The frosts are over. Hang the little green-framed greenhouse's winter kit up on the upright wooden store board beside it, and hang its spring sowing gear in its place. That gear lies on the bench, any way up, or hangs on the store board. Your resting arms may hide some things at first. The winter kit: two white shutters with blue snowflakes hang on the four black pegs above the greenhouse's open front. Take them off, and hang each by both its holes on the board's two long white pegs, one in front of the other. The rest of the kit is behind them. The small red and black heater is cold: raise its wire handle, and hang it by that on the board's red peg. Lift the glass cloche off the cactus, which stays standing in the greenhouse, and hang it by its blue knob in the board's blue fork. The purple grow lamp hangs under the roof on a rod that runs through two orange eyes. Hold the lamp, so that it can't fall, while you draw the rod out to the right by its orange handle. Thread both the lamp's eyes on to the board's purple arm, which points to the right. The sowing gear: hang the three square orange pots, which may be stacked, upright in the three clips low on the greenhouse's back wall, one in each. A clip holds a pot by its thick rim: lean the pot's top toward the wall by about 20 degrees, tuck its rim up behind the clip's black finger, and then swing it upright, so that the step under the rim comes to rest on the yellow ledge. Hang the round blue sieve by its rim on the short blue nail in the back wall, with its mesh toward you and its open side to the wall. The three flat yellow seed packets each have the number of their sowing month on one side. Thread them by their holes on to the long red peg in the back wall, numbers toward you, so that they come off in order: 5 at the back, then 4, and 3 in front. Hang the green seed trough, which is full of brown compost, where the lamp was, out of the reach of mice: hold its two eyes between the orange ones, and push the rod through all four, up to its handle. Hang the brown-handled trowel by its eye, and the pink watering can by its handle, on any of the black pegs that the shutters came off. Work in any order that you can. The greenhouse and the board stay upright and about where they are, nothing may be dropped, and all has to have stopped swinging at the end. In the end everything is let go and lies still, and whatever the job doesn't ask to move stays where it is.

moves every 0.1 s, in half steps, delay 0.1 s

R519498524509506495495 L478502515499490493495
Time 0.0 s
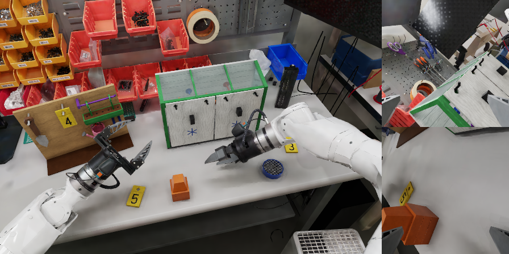C547 R513680376417556497549575545083e601611310 L461640380574468559559572464082e387641262

R537496550519510492495 L458504531500482487495
R543492558522512493500 L453508534500480487500
R546492558521512491493 L451506531499480486493
R549494558521514491493e509484488 L451504528499480486493
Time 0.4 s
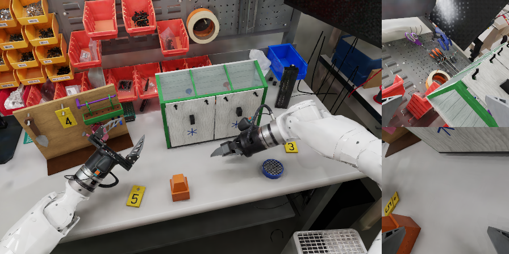C547 R519680384420560509555566551077e602610308 L453641386564463567569567472077e388644262

R550492560522514493500e507484489 L450506527498480484500
R553494555521514491492 L452504523498480484492
R558494554521514491493 L452506520498480484493
R558492551519512492500 L452504517498480484500
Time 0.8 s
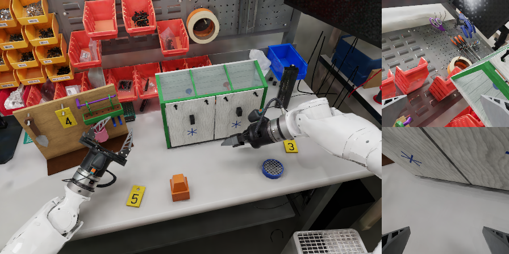C547 R529678396426561526564555554067e604608306 L443642391549458576579558482067e389646261

R538496532512508496500 L470504511500488490500
R540494532513510494491 L469502506500490490493
R553494538517512492491 L456502509497484487493
R563490542519514492495 L447506511496480482495
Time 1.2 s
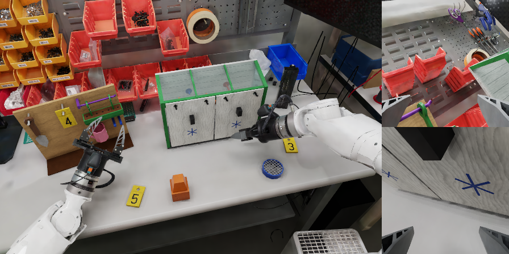C547 R538677404431561538570545555060e606608303 L435643393537455581585551490061e390648260

R540494525512508496500 L475502504499490488500e507514492
R544492517512510496492 L473502501499490488492
R557486521518514494492 L456500502498484484493
R570484524521516494495 L451504503496482482500
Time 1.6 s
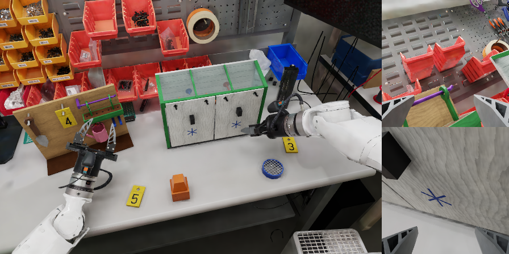C547 R548676410437559550576536554052e610609299 L427643394524453585590543498054e391650259

R569482517521516494494 L450504498495482481492
R571480510519516492495 L448502495494482479492
R565478505518516494500 L452502494495484484495
R566474499518516494500 L450502491495484484491
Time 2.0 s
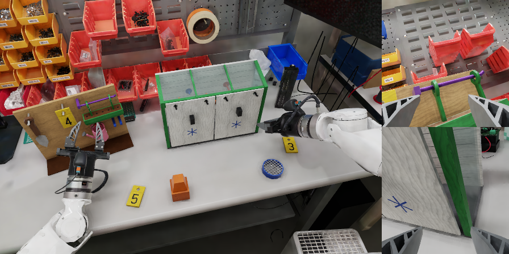C547 R562672414446554565584524549046e615610291 L416645394506455589595530509045e391650257

R568472492521516494500 L444504488492484481491
R565472492519516495500 L450502488494486482495
R563472486518518494500 L448500485494484482500
R564466485519518492500 L442502482492484481500
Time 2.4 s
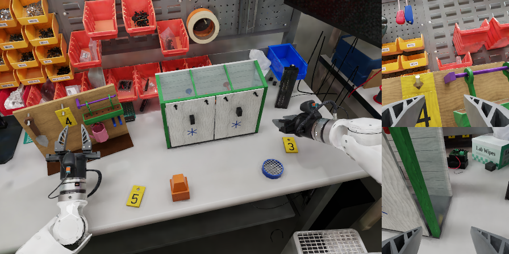C547 R575667413457547577590514542046e620613280 L405646392490459591596518519036e389648254

R558466483519516495500 L450500481492486483500
R559464481519516495500 L447500481490486485500
R557466478518518494500 L444500478489486483500
R555466479518516494500 L448498480490486485500
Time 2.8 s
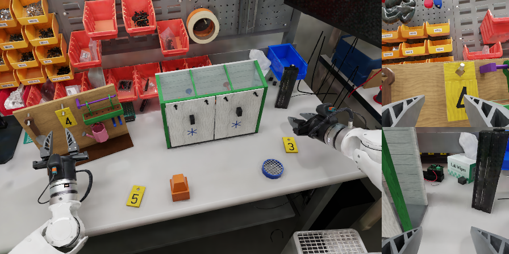C547 R587661410469538587595504532046e623617269 L393647388475468591595507529036e387642251

R532478485512508499500 L472496487495492491500
R513490494 L476498489495496494500
R502496499 L472500487494494492500
L473496488494494492500
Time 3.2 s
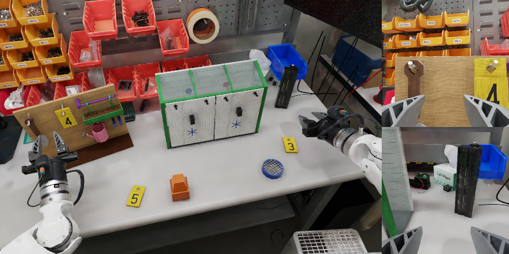C547 R592658407474533591596500527046e624619263 L386647385467475591594502535036e384636249

L480498490495496494500
L481498492496496495500
L485498494
L488498494498498497500
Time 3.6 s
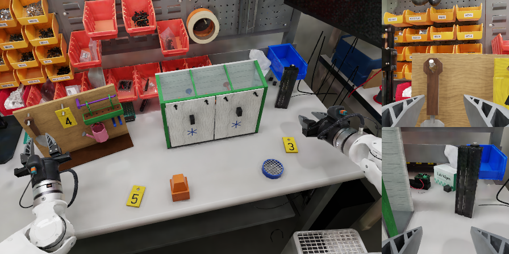C547 R592657407474533591596500527046e624619263 L381647383463479590593499538036e383630249

L488500494496498495500
L488498494498498497500
L491498495499498498500
L495498497
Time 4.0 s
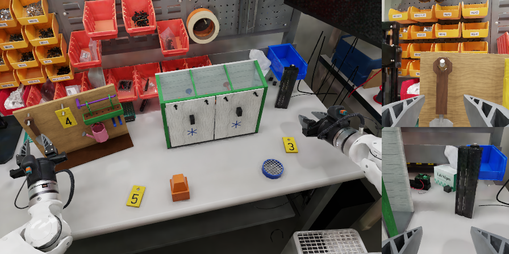C547 R592657407474532591596500527046e624619263 L379647382461482590592498539036e382627248

hold
hold
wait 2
L491496517498500501500
L485494532
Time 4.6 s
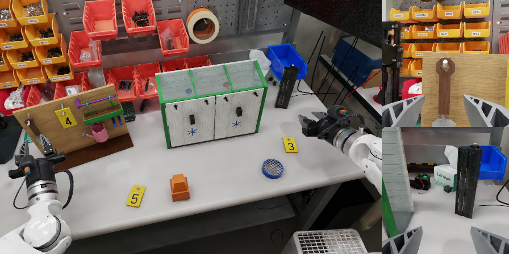C547 R592657407474532591596500527046e624619263 L378647383461483590592498539036e382626248

L480490533500500503500
L483492526
L488494517
L491494515500498500500
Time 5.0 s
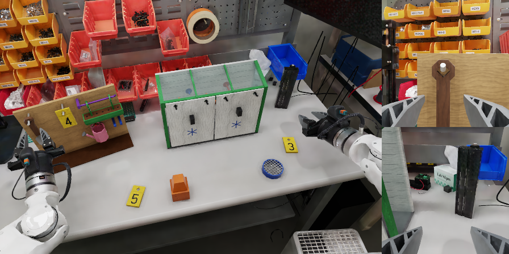C547 R592657407474532591596500527046e624619263 L376646388462483591592500539036e383631250

L491496515
L491494515
L491496515
L493494513
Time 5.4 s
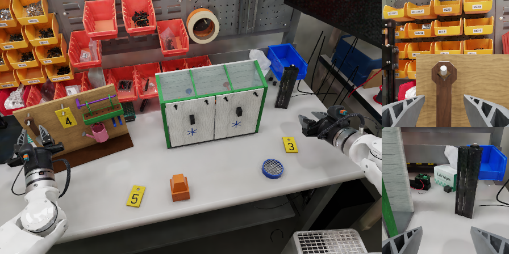C547 R592657407474532591596500527046e624619263 L374646391461484591592500540036e384633251

L493494513
L496496508
L498498504
L498498501498500501463
